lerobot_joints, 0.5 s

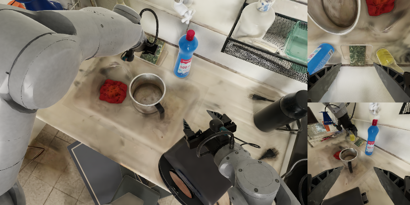R joints -31 -12 15 -129 78 25 -4, 407 -81 287, 56 63 -54, 75 -67 -1, 78. L joints 144 95 -83 -79 -5 -20 6, 597 208 234, 46 1 -89, -1 100 0, 82. Camera 191 -45 867, 32 17 -93, 47 -89 0
{"right_j1.pos": -30.5, "right_j2.pos": -12.2, "right_j3.pos": 15.5, "right_j4.pos": -129.3, "right_j5.pos": 78.4, "right_j6.pos": 25.5, "right_j7.pos": -3.5, "right_grip.pos": 95, "left_j1.pos": 143.8, "left_j2.pos": 95.3, "left_j3.pos": -83.1, "left_j4.pos": -79.2, "left_j5.pos": -4.9, "left_j6.pos": -20.0, "left_j7.pos": 5.6, "left_grip.pos": 99}

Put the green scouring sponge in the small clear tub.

{"right_j1.pos": -30.5, "right_j2.pos": -12.2, "right_j3.pos": 15.5, "right_j4.pos": -129.3, "right_j5.pos": 78.4, "right_j6.pos": 25.5, "right_j7.pos": -3.5, "right_grip.pos": 95, "left_j1.pos": 137.1, "left_j2.pos": 96.0, "left_j3.pos": -83.3, "left_j4.pos": -86.2, "left_j5.pos": -4.4, "left_j6.pos": -19.3, "left_j7.pos": 6.4, "left_grip.pos": 99}
